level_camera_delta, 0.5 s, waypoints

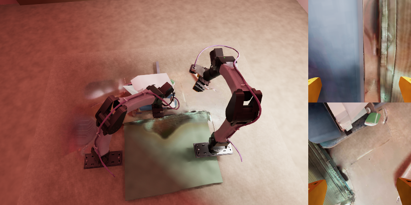R 236 794 544, -43 88 18, 39 0 92, 83. L 11 904 436, 6 97 21, 8 21 -97, 92. Camera 948, -1 89 46, 100 2 0

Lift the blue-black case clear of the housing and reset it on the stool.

R500500500500500500501 L498501528523499501499
